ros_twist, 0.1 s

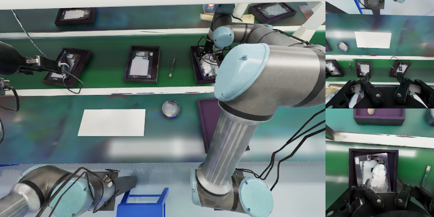R 705 -275 81, 0 0 -100, -8 100 0, 87. L 373 367 400, 44 1 -90, -2 100 0, 87. Camera 77 -11 753, 41 1 -91, -1 -100 -2

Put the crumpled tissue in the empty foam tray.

right_twist: {linear: {x: -0.003, y: 0.005, z: 0.001}, angular: {x: 0.00, y: 0.00, z: 0.00}}
right_gripper: {position: 0.087}
left_twist: {linear: {x: 0.000, y: 0.000, z: 0.000}, angular: {x: 0.00, y: 0.00, z: 0.00}}
left_gripper: {position: 0.087}
